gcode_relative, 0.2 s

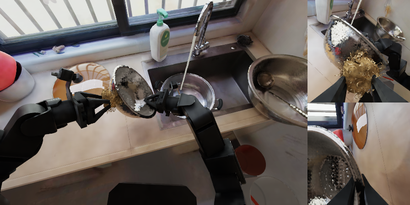R 513 13 327, 27 92 -30, -10 -28 -95, 10. L 435 121 458, 54 -71 -46, -57 -70 42, 37. Camera 247 -35 811, 47 4 -88, 4 -100 -2

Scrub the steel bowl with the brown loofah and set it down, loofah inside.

T1 G91 G1 X0.0 Y0.0 Z0.0 A0.0 B0.0 C0.0 S0.0
T2 G91 G1 X17.4 Y6.4 Z0.9 A-1.1 B4.6 C-3.8 S20.3
